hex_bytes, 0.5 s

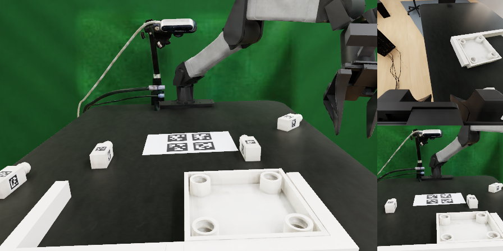R 300 182 495, -21 71 -67, -97 -6 25, 50. Camera 251, -1 31 95, 100 3 0

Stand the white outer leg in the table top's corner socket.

62D91E64172765F907532
